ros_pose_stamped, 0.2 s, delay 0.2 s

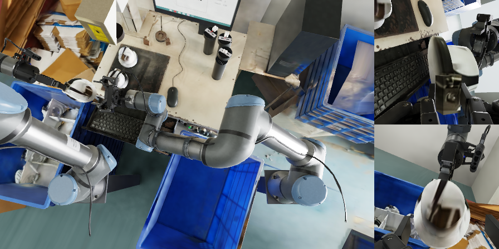R 398 404 229, 23 96 -16, 92 -15 37, 88. L 425 537 220, -26 -88 -40, -34 -30 89, 30. Camera 70 2 979, 24 0 -97, 1 -100 0
right_pose: {position: {x: 0.3984, y: 0.4037, z: 0.2294}, orientation: {x: -0.497, y: -0.578, z: -0.574, w: 0.299}}
right_gripper: {position: 0.0876}
left_pose: {position: {x: 0.4253, y: 0.5368, z: 0.2201}, orientation: {x: 0.807, y: -0.216, z: -0.011, w: 0.549}}
left_gripper: {position: 0.0304}

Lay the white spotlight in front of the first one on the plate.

right_pose: {position: {x: 0.4035, y: 0.4342, z: 0.2239}, orientation: {x: -0.496, y: -0.584, z: -0.566, w: 0.305}}
left_pose: {position: {x: 0.4257, y: 0.5364, z: 0.2202}, orientation: {x: 0.807, y: -0.216, z: -0.012, w: 0.549}}
left_gripper: {position: 0.0005}
